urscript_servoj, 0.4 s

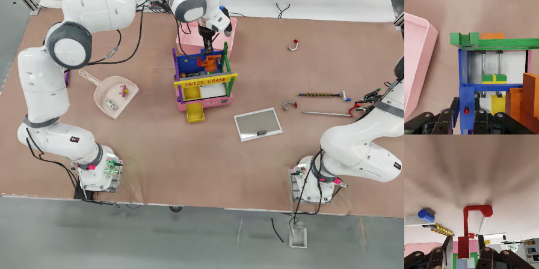R joints -31 47 -29 -101 46 81 12, 349 -797 61, 2 87 -50, -100 5 4, 36. L joints -11 40 -51 -80 32 108 16, 496 19 259, 2 -2 -100, -98 -22 -1, 20. Camera -207 10 1090, 32 1 -95, 5 -100 1
servoj([-0.5441, 0.8168, -0.5035, -1.7680, 0.8013, 1.4075, 0.2098]) # right
rq_move(146) # right
servoj([-0.1844, 0.6899, -0.8892, -1.3990, 0.5510, 1.8792, 0.2791]) # left
rq_move(194) # left

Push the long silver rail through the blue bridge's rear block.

servoj([-0.5305, 0.7899, -0.5068, -1.8066, 0.8089, 1.4434, 0.1771]) # right
rq_move(148) # right
rq_move(255) # left
